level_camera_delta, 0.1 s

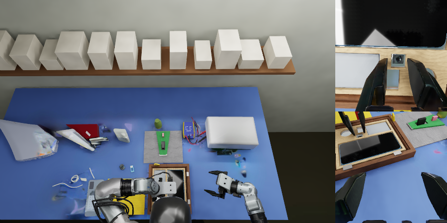R 177 1001 170, -81 50 29, 34 1 94, 75. L -28 1062 135, 34 94 0, 2 -1 -100, 25. Camera 1095, -1 89 46, 100 1 0

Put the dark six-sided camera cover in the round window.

R500500500500500500501 L500500500500500500501
